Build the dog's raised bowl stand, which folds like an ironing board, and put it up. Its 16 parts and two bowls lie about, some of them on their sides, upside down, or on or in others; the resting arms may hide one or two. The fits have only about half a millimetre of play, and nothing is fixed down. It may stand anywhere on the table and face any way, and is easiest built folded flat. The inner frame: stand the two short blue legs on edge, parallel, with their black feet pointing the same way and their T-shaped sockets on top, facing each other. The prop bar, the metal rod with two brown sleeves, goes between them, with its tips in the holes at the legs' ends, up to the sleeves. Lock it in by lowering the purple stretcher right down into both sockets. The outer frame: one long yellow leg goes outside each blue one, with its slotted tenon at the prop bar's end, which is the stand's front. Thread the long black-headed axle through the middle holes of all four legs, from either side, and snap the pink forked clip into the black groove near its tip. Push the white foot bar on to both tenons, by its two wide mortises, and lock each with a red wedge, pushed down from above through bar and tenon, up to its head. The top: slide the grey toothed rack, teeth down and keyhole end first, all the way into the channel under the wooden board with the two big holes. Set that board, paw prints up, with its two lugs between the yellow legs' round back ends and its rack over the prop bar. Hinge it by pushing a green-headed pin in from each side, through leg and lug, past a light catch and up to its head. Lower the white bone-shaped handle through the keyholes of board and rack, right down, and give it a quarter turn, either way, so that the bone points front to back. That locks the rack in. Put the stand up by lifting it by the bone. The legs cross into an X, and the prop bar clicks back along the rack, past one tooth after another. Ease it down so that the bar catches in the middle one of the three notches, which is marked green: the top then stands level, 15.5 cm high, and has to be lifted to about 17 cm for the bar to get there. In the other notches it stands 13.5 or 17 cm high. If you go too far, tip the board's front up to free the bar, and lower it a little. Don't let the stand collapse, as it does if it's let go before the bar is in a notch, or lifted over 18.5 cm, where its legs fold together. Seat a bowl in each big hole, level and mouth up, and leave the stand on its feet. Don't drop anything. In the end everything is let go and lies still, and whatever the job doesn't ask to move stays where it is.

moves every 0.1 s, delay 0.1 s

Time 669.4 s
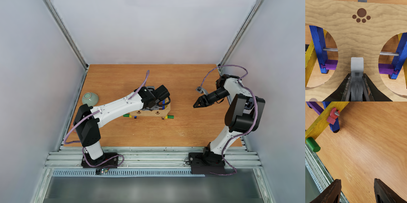C559 R565687347434575491565562543039 L495678348495589545600504503012

L504472513506501495490
L504472513506501495490
L504471514506502495490
L503473513506502495490
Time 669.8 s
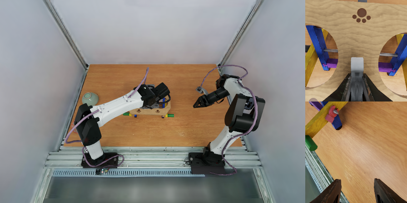C559 R565687347434575491565562543039 L495676349495589545600504503012

L503474512506501495490
L504476510506501495490
L504477510506501495490
L504477509506501495490
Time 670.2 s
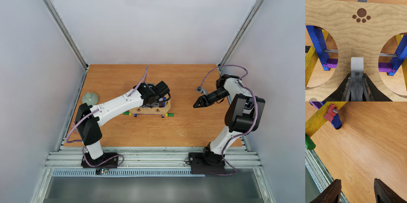C559 R565687347434575491565562543039 L495676349495589545600504502012

L504477509507501495490
L503478509506501495490
L503482507506501496490
L502484505505500496490
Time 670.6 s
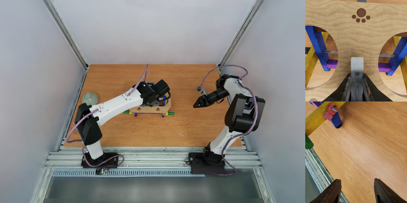C559 R565687347434575491565562543039 L495674351496589546600503501012

L502486504505500496490
L501487504504500496490
L501489503504500497490
L500493502502499498490
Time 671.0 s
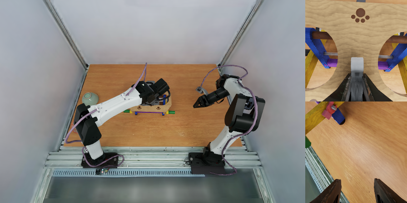C559 R565687347434575491565562543039 L496671352499587549600500501012

L501498500
L501502499
L501503499
L501503498
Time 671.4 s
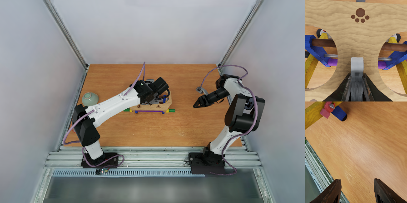C559 R565687347434575491565562543039 L496669352500587550600500501012

L501503499
L501502497502500500490
L502501495505500500490
L501501494507500500490
L500501493509500500490
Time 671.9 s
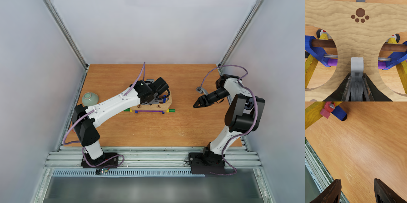C559 R565687347434575491565562543039 L496669352500585552600500501012

L499501493510500500490
L499502494510499500490
L499506496508499501490
L499510497505498501490
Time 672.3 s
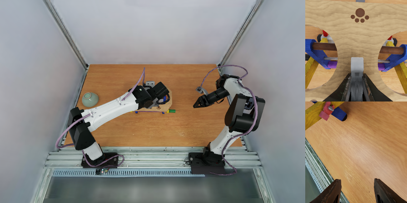C559 R565687347434575491565562543039 L496668350501581559600499500012

L499513498503498501490
L498515497
L498514497
L498513497
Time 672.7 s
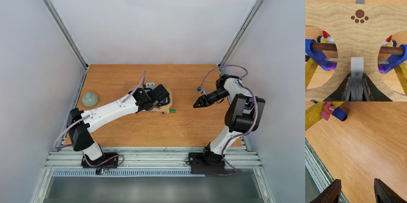C559 R565687347434575491565562543039 L496668350501579561600499501012

L498511497
L498512497
L498512497
L498512497
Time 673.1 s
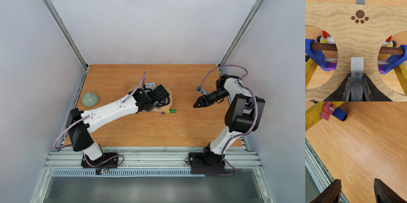C559 R565687347434575491565562543039 L496669350501579561600498501012

L498511497
L498508497
L498506497
L498505497
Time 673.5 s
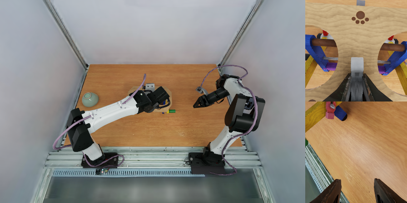C559 R565687347434575491565562543039 L496670350500578563600498502012

L498504497
L498504497
L499503497
L499503497
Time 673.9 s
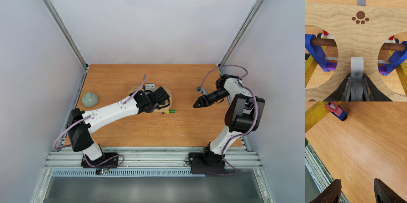C559 R565687347434575491565562543039 L496670350500578563600499502012

L499503497
L499503498
L499503498
L499503498
L499503498
L499503498
L500502498
L500502499
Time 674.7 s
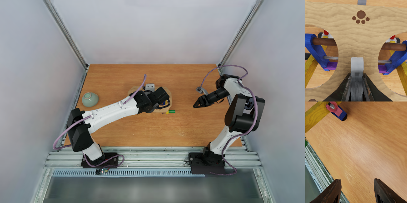C559 R565687347434575491565562543039 L496671350499578562600499502012

L500502499
L500502499
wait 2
L499501502
L499500505
L499500508
L499499510
L500500510
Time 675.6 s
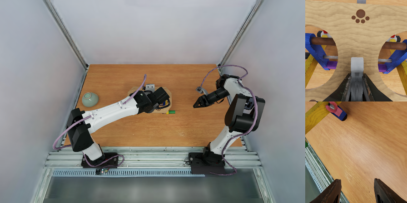C559 R565687347434575491565562543039 L496671349500579561600499501012

L500501511
L501502511
L502504511
L502504510
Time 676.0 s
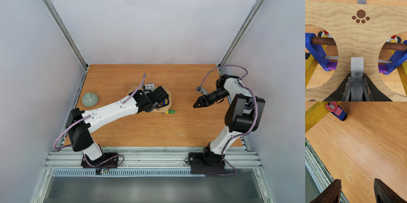C559 R565687347434575491565562543039 L495671350500579561600499501012

L502504509
L502504508
L502504508
L502504507
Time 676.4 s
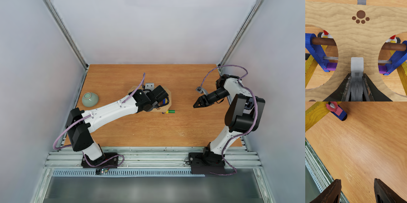C559 R565687347434575491565562543039 L495671351501579561600499501012

L502504505
L501504503
L500504501
L500504501
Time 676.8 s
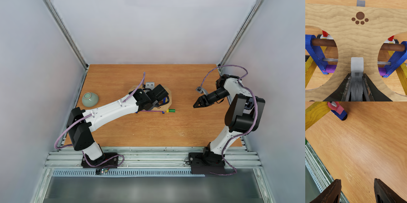C559 R565687347434575491565562543039 L496671352501578562600498501012

L499503500
L499504500
L499503500
L498503500
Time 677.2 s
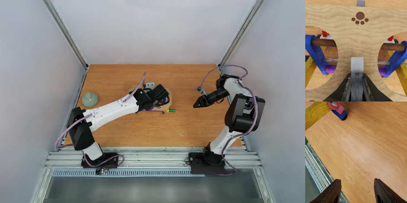C559 R565687347434575491565562543039 L496671353501578562600498501012

L498503500
L498503499
hold
L499492498
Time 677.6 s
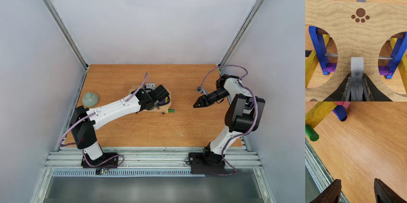C559 R565687347434575491565562543039 L496675353498580559600502501012

L500484501504499496490
L501483502505499496490
L501484502505499496490
L501483500507499496490
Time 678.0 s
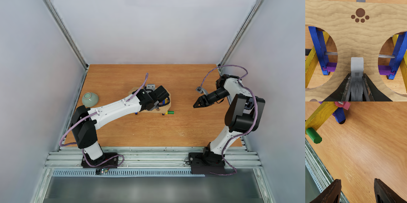C559 R565687347434575491565562543039 L496676352498581558600502501012

L501482499510499497490
L501484498512499497490
L503487499514499498490
L502492503511498498490
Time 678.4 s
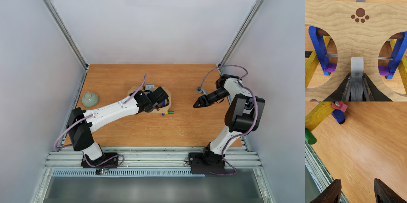C559 R565687347434575491565562543039 L495673350499578563600501500012

L502495508508498498490
L502496510506497498490
L502498511506498498490
L502499510505498498490
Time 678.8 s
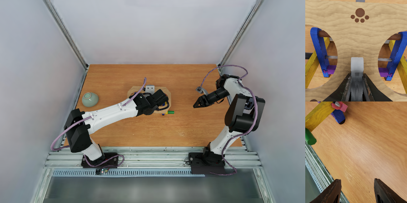C559 R565687347434575491565562543039 L495673350500576565600501499012

L502500511505498498490
L502498511505498498490
L502498510505498499490
L501497510505498499490
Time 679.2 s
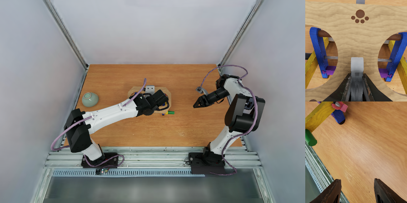C559 R565687347434575491565562543039 L495673350500576565600500499012

L501497510505498499490
L501497510505498499490
L501497510505498499490
L501497509504498499490
L501497508504498499490
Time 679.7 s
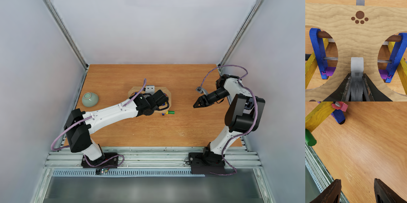C559 R565687347434575491565562543039 L496673351501575566600499500012

L501498507503499500490
L501499505
L500499504
L500500503
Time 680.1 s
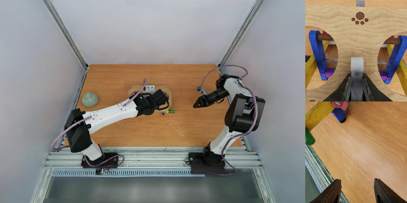C559 R565687347434575491565562543039 L496672352501573568600499500012

L500501502
L500502501
L500502500
L501502500
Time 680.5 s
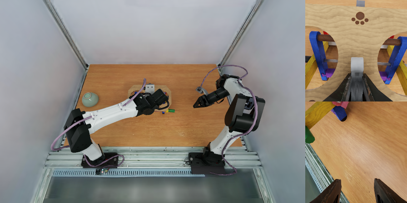C559 R565687347434575491565562543039 L496672353500573569600499501012

L500502500
L500502500
hold
hold
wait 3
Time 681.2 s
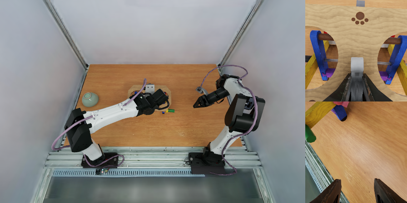C559 R565687347434575491565562543039 L496673353500573569600499501012

hold
L501498501496500499490
L501497502493500500490
L501496503490500500490
L502496502487501499490
L502499500486502498490
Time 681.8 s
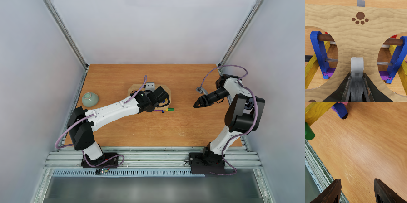C559 R565687347434575491565562543039 L495672355498575566600500503012

L501503497484502499490
L502506495484503499490
L502507494483503499490
L502506492486503499490
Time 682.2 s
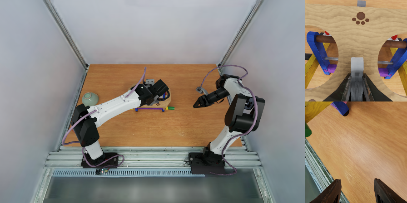C559 R565687347434575491565562543039 L495672358497582558600501504012

L502504490489503499490
L502502489492503499490
L502501490493503499490
L502501491494503499490
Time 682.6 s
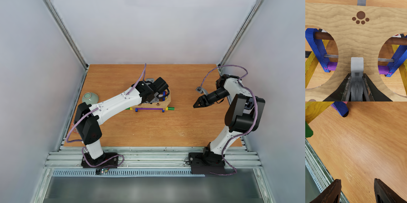C559 R565687347434575491565562543039 L495673358497584554600501503012

L503501491494502498490
L502501491495502498490
L502500492496502499490
L502501493497502499490
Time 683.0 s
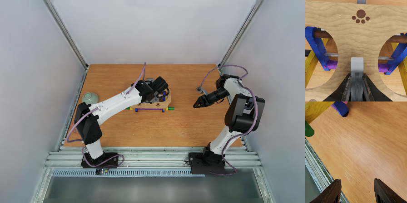C559 R565687347434575491565562543039 L495673357499586552600500502012

L501501494497501499490
L501501495
L501500496
L500499497
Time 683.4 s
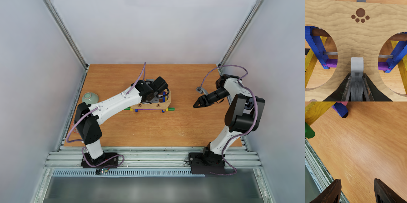C559 R565687347434575491565562543039 L496673356499587550600500502012

L500499498
hold
hold
hold
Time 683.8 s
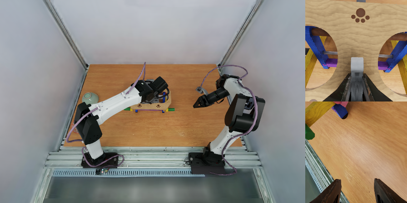C559 R565687347434575491565562543039 L496673356499587549600500501012

hold
L500500500
L500501501
L500503502
L500504502
L500505502
L500507502
L500507502
L500507502
L500507502
L500507502
L500506502
L499505501
L499503501
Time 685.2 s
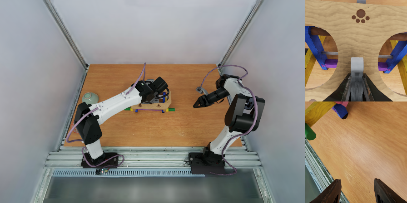C559 R565687347434575491565562543039 L496674356500587550600499502012

L499503500
L499502499
L499502499
L499502499
L499502499
L499502499
L499502499
L499502499
L499502499
L499502499
L499501499
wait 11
L499501499500500501525
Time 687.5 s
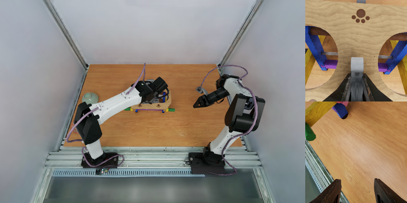C559 R565687347434575491565562543039 L496675356500587550600499502012

L500501499500500501525
L500501499500500501522
hold
L502499502
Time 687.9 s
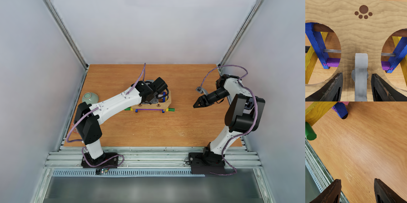C559 R565687347434575491565562543039 L495675356499587549600500502035

L502499503
L502499503
L502489502
L502478502
L500467503501500499516
L498459503501500499516
L481474504498501501525
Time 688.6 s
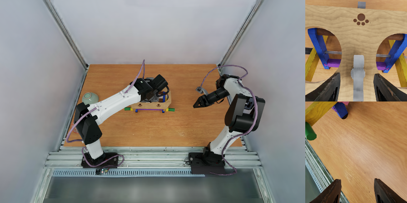C559 R565687347434575491565562543039 L496668356501586550600498502046

L466490505495501503516
L456501506493502504510
L452502506493502502516
L454500503494504500516
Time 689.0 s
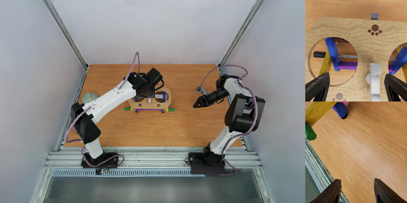C559 R565687347434575491565562543039 L487666360497588547600502503069

L456502503494506499510
L471501502496506498500
L473502505496506497500
L474503507496506497500
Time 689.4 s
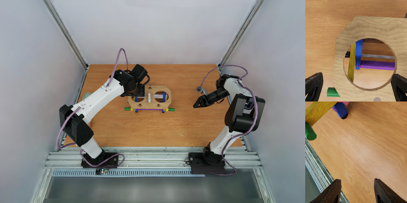C559 R565687347434575491565562543039 L473668361496591541600504501082

L466506508495506497500
L472502507497504497500
L473501506498505497500
L474501506498507497500
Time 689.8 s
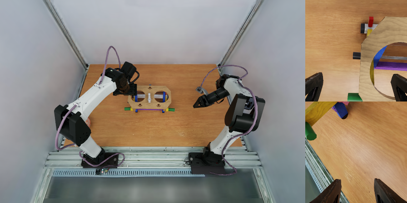C559 R565687347434575491565562543039 L462671364496594535600504500082

L466504507496507497500
L472502507498505497500
L472502506497505497500
L473504505497506497500
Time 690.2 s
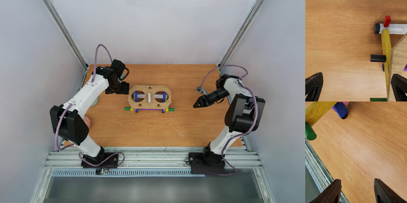C559 R565687347434575491565562543039 L451673366497595530600504498082

L466506507495506497500
L472506505496505498500
L473509505495506499500
L474512505493507499500
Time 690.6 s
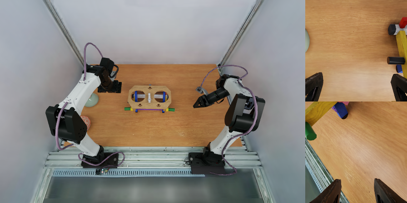C559 R565687347434575491565562543039 L439673368498596528600504496082

L466515507492507498500
L472512506493504498500
L472507508495505498500
L474504510495506498500
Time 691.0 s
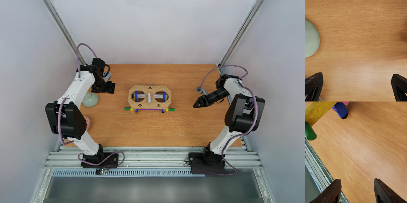C559 R565687347434575491565562543039 L428679369497598520600504493082

L467506512494506497500
L472506509495504497500
L472509506494505498500
L473507506494506497500
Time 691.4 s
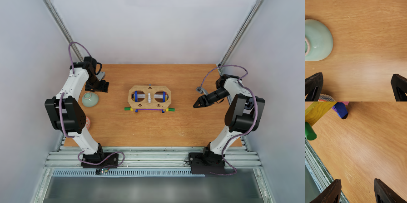C559 R565687347434575491565562543039 L417681372497599515600504491082

L466507510494506497500
L472506508495504497500
L471508505494504497500
L472508505494505497500
